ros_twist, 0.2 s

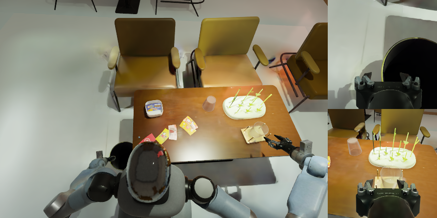R 331 -666 801, 72 18 -67, 24 -97 0, 67. L 285 412 261, 43 0 -90, 18 -98 9, 78. Camera -80 -41 1778, 50 1 -87, 5 -100 2

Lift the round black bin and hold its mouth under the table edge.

right_twist: {linear: {x: 0.000, y: 0.000, z: 0.000}, angular: {x: 0.00, y: 0.00, z: 0.00}}
right_gripper: {position: 0.066}
left_twist: {linear: {x: 0.023, y: 0.005, z: -0.049}, angular: {x: 0.02, y: -0.03, z: -0.01}}
left_gripper: {position: 0.051}
